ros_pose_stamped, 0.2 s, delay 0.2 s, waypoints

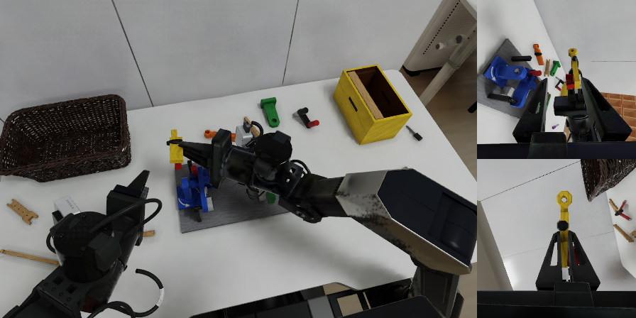R 355 79 205, 55 84 -2, -27 15 -95, 8. L 290 154 218, 88 -32 -35, 25 -31 92, 38. Camera 43 44 671, 49 -11 -86, -22 -98 0
right_pose: {position: {x: 0.3554, y: 0.0787, z: 0.2051}, orientation: {x: -0.644, y: 0.309, z: -0.093, w: 0.694}}
right_gripper: {position: 0.0082}
left_pose: {position: {x: 0.2896, y: 0.1540, z: 0.2179}, orientation: {x: 0.719, y: 0.399, z: 0.371, w: 0.432}}
left_gripper: {position: 0.0384}

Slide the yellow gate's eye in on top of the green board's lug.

right_pose: {position: {x: 0.3547, y: 0.0977, z: 0.1978}, orientation: {x: -0.638, y: 0.311, z: -0.075, w: 0.701}}
right_gripper: {position: 0.0000}
left_pose: {position: {x: 0.2946, y: 0.1164, z: 0.2113}, orientation: {x: 0.669, y: 0.462, z: 0.378, w: 0.443}}
left_gripper: {position: 0.0373}
